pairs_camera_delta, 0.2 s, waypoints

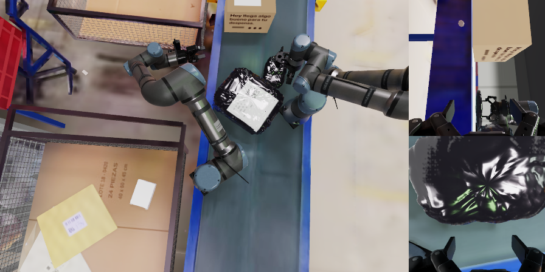R 480 -335 1304, 20 23 95, 33 -93 16, 88. L 5 -487 1349, 97 -24 4, 0 -17 -99, 87. Camera 1662, 0 -17 -99

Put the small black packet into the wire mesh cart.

R: position x=-5 y=+0 z=+17 rotation rx=+0.0 ry=-0.1 rz=-0.2 | L: position x=+16 y=-4 z=+2 rotation rx=-0.2 ry=+0.3 rz=+1.8 grip=+1
